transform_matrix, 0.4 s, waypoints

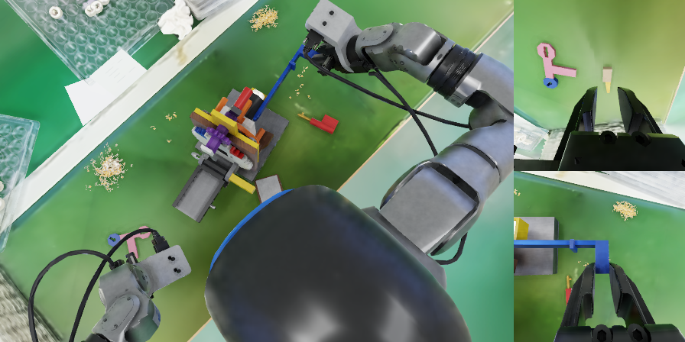R 256 -293 113, 57 13 -81, 23 -97 1, 16. L 183 201 60, 4 15 -99, -96 28 1, 25. Camera 91 14 765, 14 -13 -98, -69 -72 0
right matrix: 0.786 0.229 0.574 0.256 0.192 -0.973 0.126 -0.293 0.587 0.011 -0.809 0.113; gripper: 0.016
left matrix: -0.275 -0.961 0.035 0.183 -0.950 0.277 0.148 0.201 -0.152 0.007 -0.988 0.060; gripper: 0.025

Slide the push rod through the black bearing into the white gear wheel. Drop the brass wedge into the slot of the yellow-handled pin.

right matrix: 0.786 0.229 0.574 0.256 0.192 -0.973 0.126 -0.293 0.588 0.011 -0.809 0.113; gripper: 0.000
left matrix: -0.274 -0.960 0.058 0.181 -0.941 0.280 0.192 0.205 -0.201 -0.002 -0.980 0.013; gripper: 0.026
